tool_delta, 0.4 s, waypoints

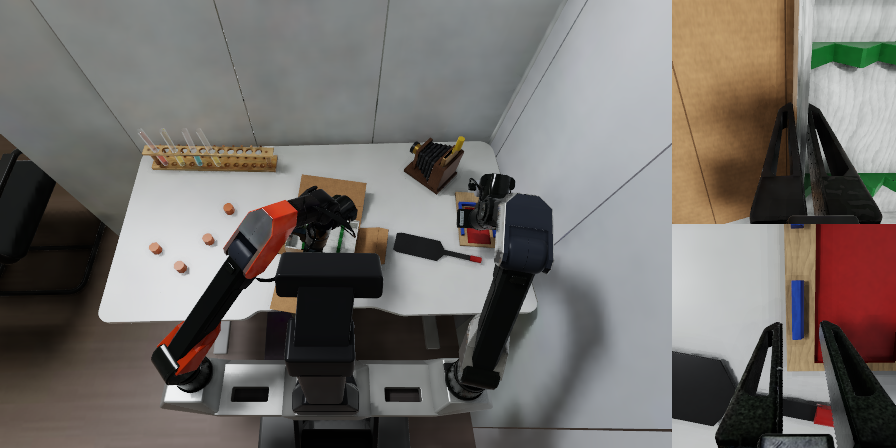R 364 916 503, 3 90 42, 100 0 -7, 19. L -75 946 424, -19 98 3, 17 0 98, 6. Camera 986, -1 88 48, 100 1 0

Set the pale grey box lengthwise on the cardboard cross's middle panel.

R500500500500500500501 L499500510500500500494
